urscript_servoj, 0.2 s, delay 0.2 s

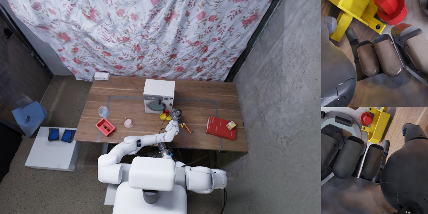R joints -47 -46 -80 -114 -151 -16 52, 411 -65 40, 83 -53 -17, -55 -80 -22, 31, tips -63 -141 232, -63 -183 231, -25 -141 141, -5 -144 132, 11 -151 128. L joints 15 1 84 -70 79 46 -40, 579 -120 33, 21 34 -92, 98 -2 22, 15, tips -67 151 213, -68 179 218, -35 149 126, -21 153 116, -2 162 108. Camera -126 -21 1383, 52 2 -86, 7 -100 2
servoj([-0.8193, -0.8056, -1.3939, -1.9960, -2.6350, -0.2791, 0.9151]) # right
rq_move(171) # right
set_thumb([-0.063, -0.141, 0.232]) # right
set_index([-0.063, -0.183, 0.231]) # right
set_middle([-0.025, -0.141, 0.141]) # right
set_ring([-0.005, -0.144, 0.132]) # right
set_little([0.011, -0.151, 0.128]) # right
servoj([0.2534, 0.0168, 1.4645, -1.2250, 1.3745, 0.7972, -0.6964]) # left
rq_move(215) # left
set_thumb([-0.067, 0.151, 0.213]) # left
set_index([-0.068, 0.179, 0.218]) # left
set_middle([-0.035, 0.149, 0.126]) # left
set_ring([-0.021, 0.153, 0.116]) # left
set_little([-0.002, 0.162, 0.108]) # left

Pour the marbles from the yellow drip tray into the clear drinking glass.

rq_move(174) # right
set_index([-0.063, -0.182, 0.231]) # right
servoj([0.2503, 0.0077, 1.4582, -1.2061, 1.3665, 0.7894, -0.6851]) # left
rq_move(255) # left
set_middle([-0.035, 0.149, 0.125]) # left
